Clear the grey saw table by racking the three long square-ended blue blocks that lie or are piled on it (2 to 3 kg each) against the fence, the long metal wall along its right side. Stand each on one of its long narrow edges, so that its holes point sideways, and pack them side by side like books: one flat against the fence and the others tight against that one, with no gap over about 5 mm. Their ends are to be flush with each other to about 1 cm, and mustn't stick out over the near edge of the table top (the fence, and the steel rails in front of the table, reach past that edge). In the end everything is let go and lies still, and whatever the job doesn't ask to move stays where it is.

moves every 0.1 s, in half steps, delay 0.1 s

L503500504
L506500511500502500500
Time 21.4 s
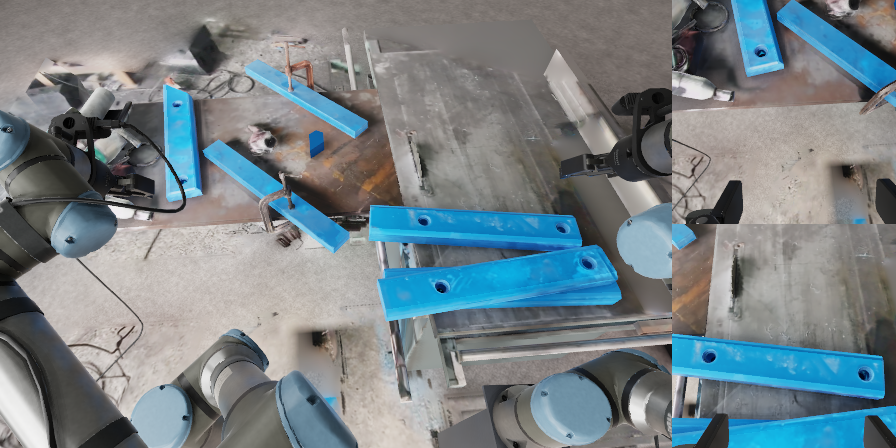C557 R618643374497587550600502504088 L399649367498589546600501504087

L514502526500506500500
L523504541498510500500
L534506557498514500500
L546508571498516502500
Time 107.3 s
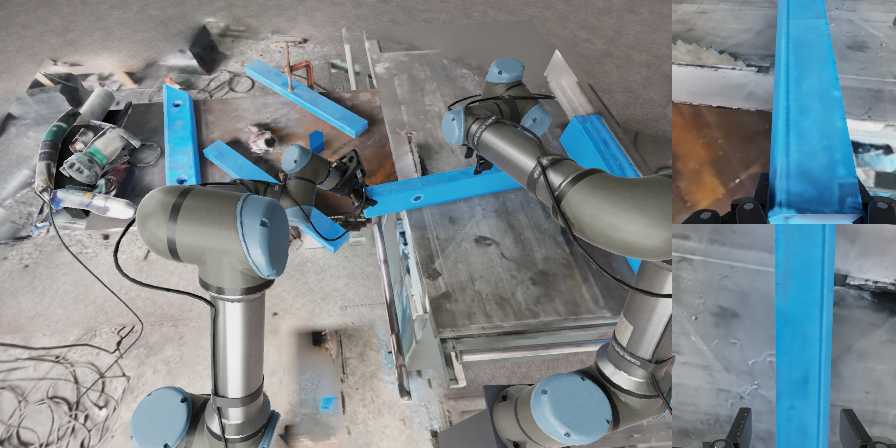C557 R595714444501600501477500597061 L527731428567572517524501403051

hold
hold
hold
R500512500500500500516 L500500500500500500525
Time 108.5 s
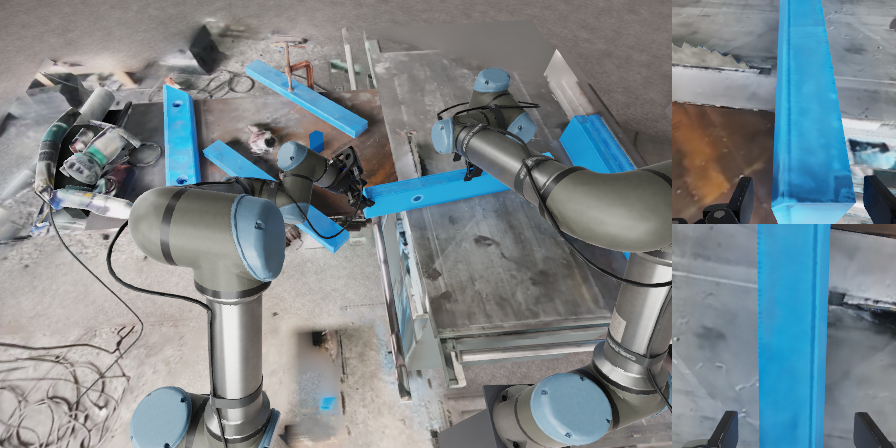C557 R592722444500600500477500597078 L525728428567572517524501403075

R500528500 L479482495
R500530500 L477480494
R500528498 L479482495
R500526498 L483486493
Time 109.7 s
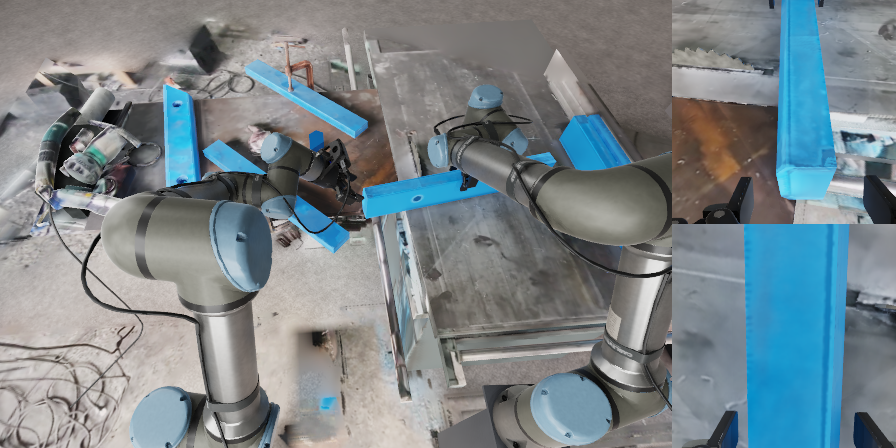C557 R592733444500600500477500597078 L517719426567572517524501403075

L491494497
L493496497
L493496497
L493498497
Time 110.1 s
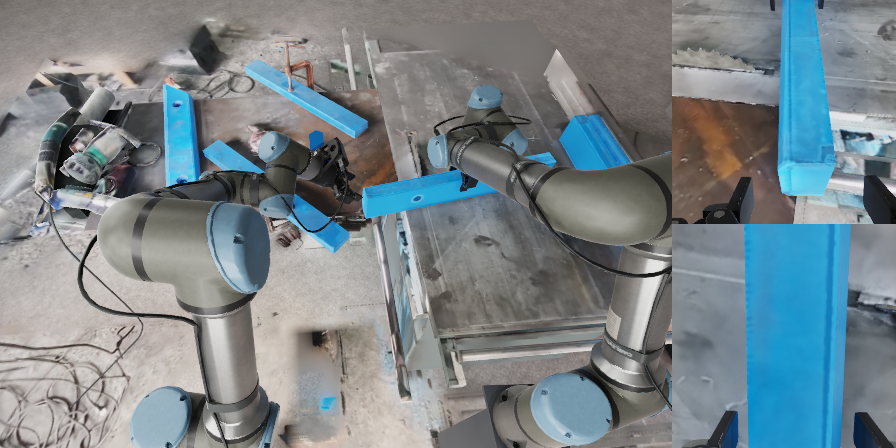C557 R592733444500600500477500597078 L516718426567572517524501403075

L493498497
L493498497
L493498497
L495498497
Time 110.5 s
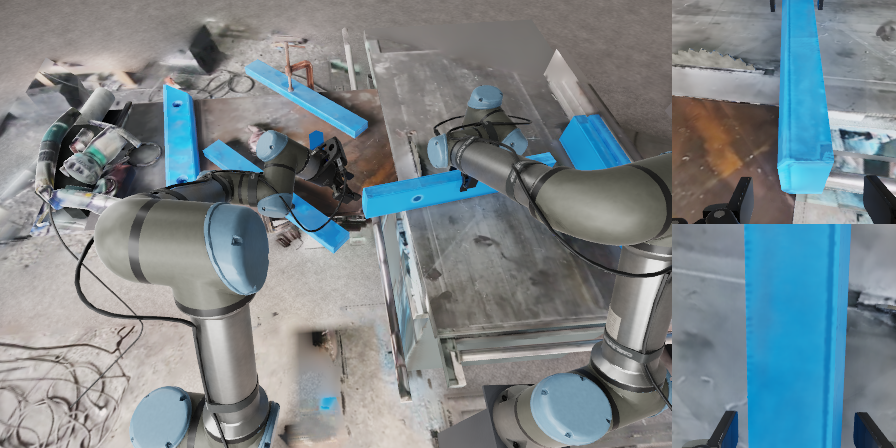C557 R592733444500600500477500597078 L515717426567572517524501403075

L496500499
L496500499
L494500499
L495498497
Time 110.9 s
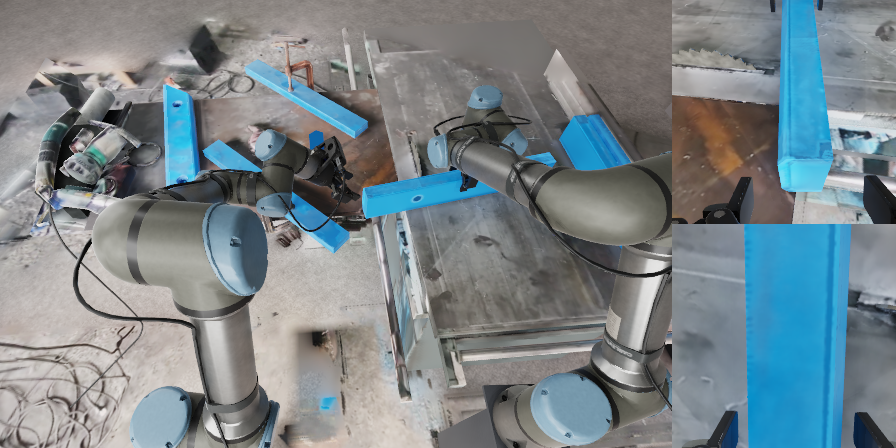C557 R592733444500600500477500597078 L514716426567572517524501403075

L495498497
L495498497
L494498499
L496500499
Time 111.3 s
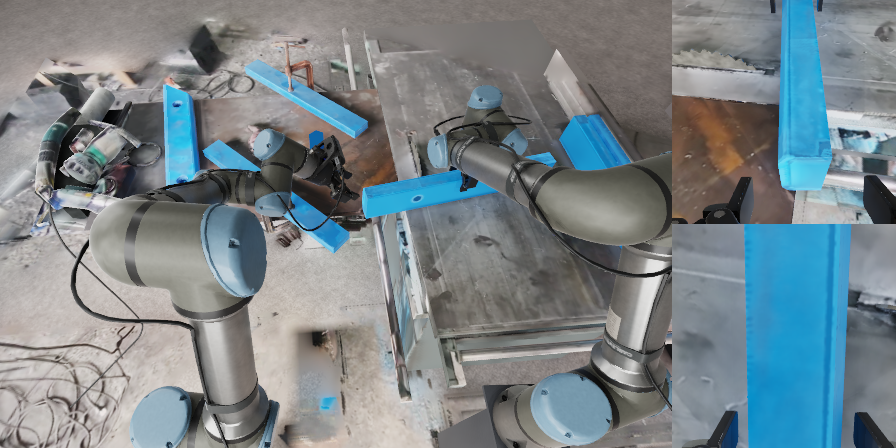C557 R592733444500600500477500597078 L513715425567572517524501403075

hold
hold
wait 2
R500500502500500500460
R500500502500500500460
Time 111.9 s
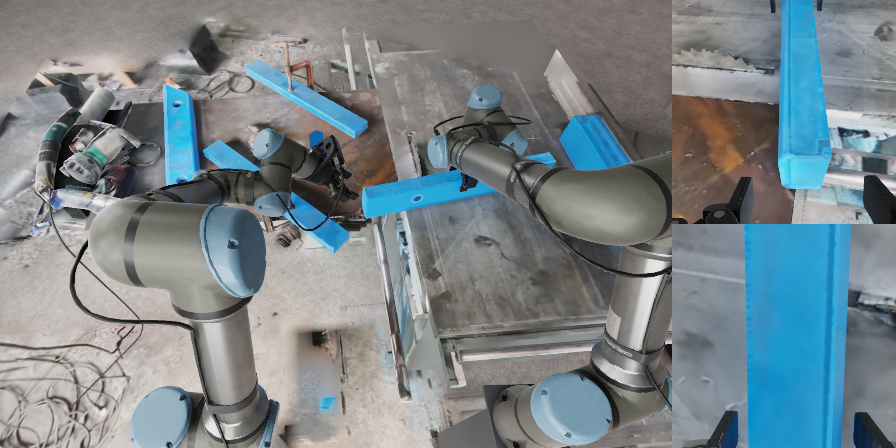C557 R592733444500600500477500597077 L513716425567572517524501403075

R500500502500500500460
R500498500500500500460
R500498502500500500460
R500498502500500500460
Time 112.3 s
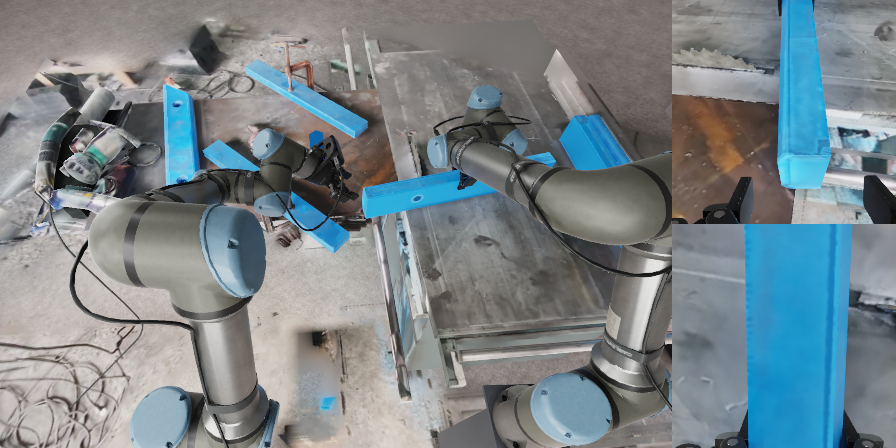C557 R592734444500600500477500597051 L513716425567572517524501403075

R500486502500500500460
R500474500
R500464502
R499454506
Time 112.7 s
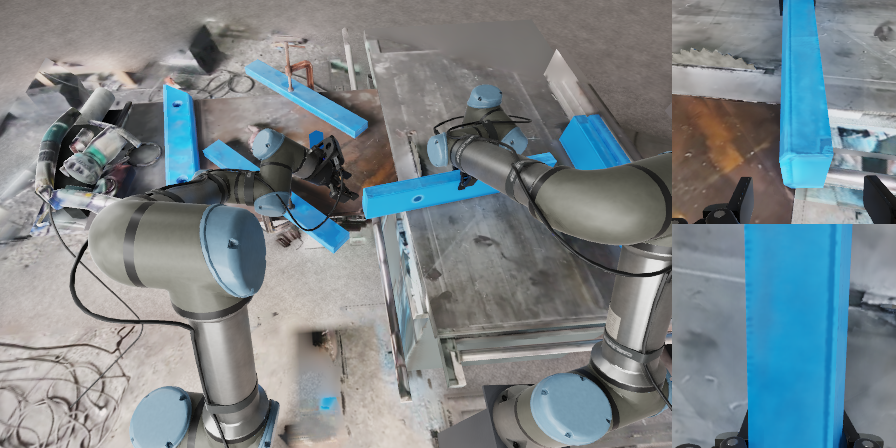C557 R592733444501600498477502597051 L513716425567572517524501403075

R499464506
R499464504
R499462504
R499454504
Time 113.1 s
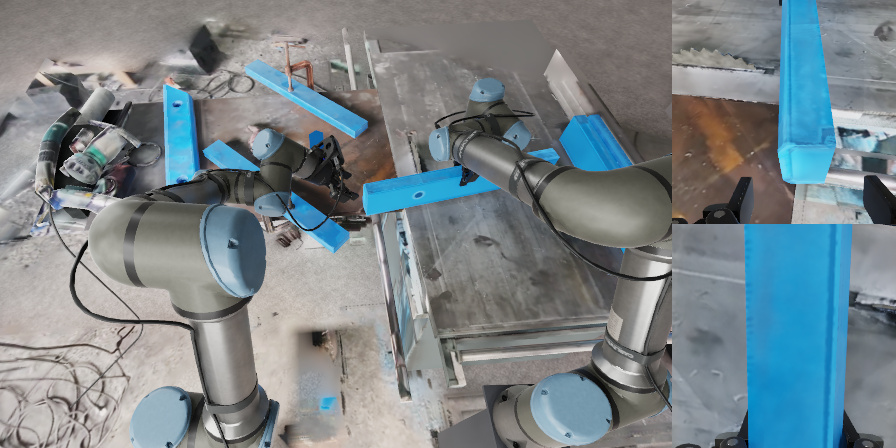C557 R592727444501600498477502597051 L513716425567572517524501403075

R499454504
R499464504
R499462506
R499460504
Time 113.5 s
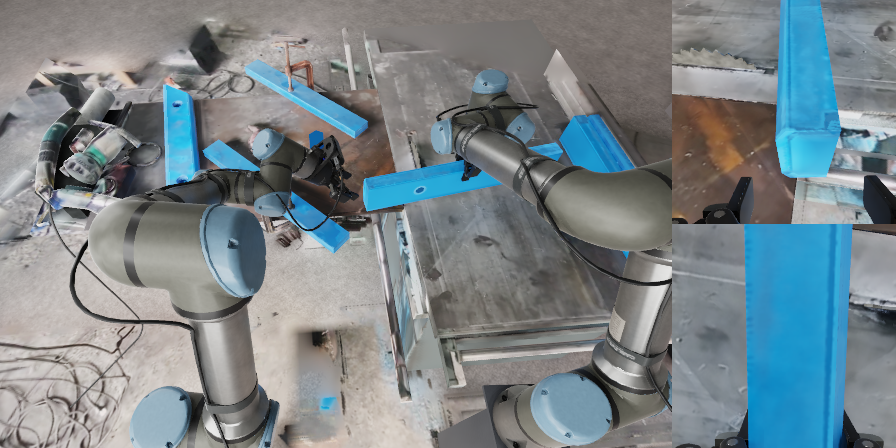C557 R592723444501600498477502597051 L513716425567572517524501403075

R499452504
R499454504
R499464504
R499476504
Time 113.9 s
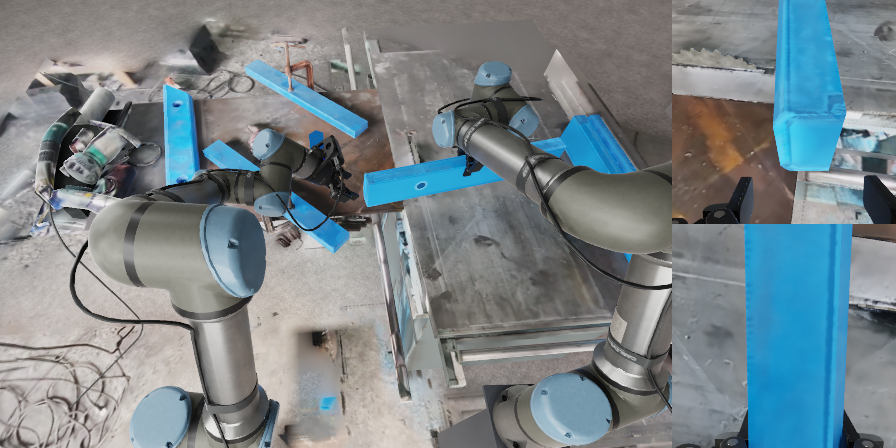C557 R592717444501600498477502597051 L513716425567572517524501403075

R499486504
R499486504
R499488504
R498488502
R499488504
R499488504
R499488504
R498488502
R498488502
R499488504
R499490504
R499490504
R498490502
R510490500502508502490
R522490500502516502490
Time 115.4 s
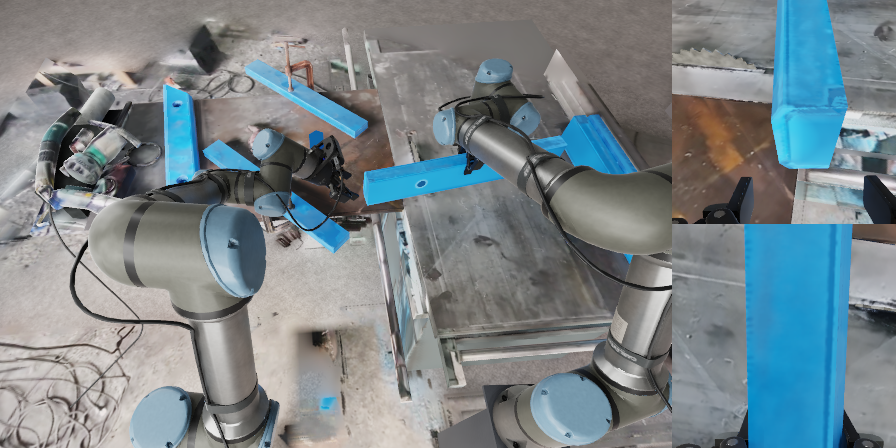C557 R592716444501600499477501597051 L513716425567572517524501403075

R532488499502522502490
R526486500502518500490
R526488498502518500490
R528488497502518500490
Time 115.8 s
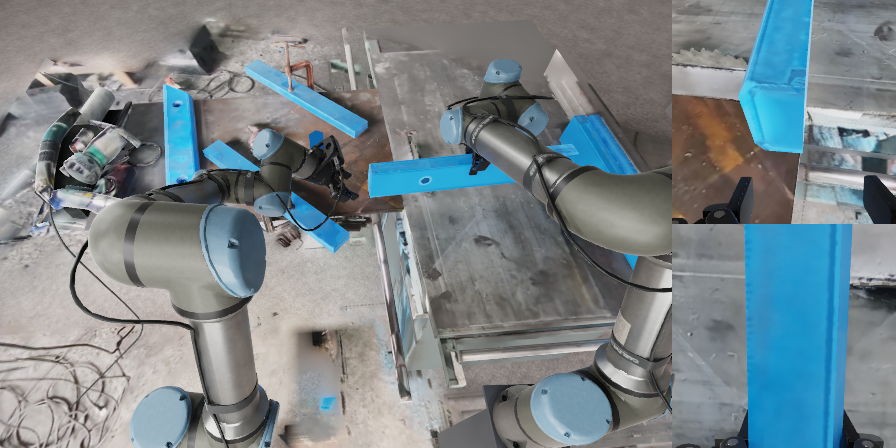C557 R598716443501600498490502599051 L513716425567572517524501403075

R534488498504520501490
R528488499504518501490
R526488500502518502490
R526488500502518500490
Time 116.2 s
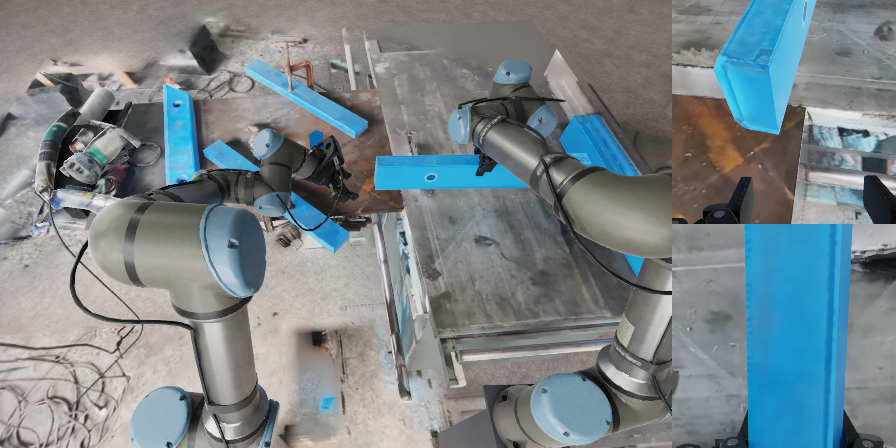C557 R603716442500600499500501600051 L513716425567572517524501403075

R532488499502520500490
R528488499502518500490
R528488499502518502490
R528490497502518502490
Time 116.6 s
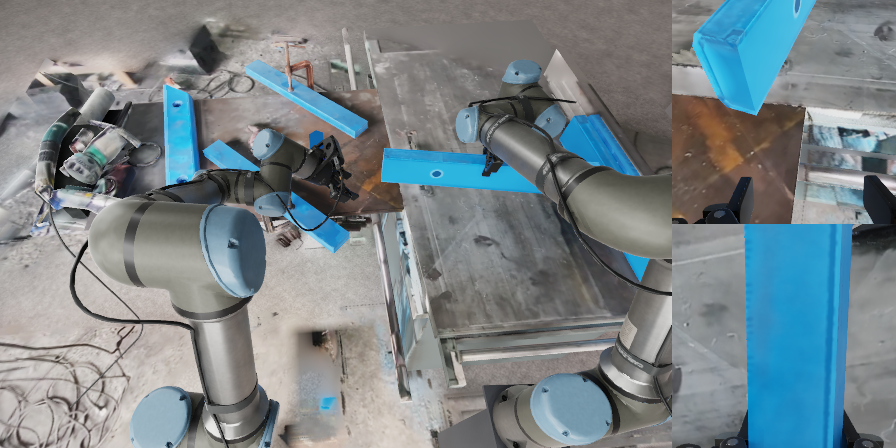C557 R608716442501600498512502599051 L513716425567572517524501403075

R532488499504520501490
R526490498502518500490
R526488500502518500490
R528488499502518500490
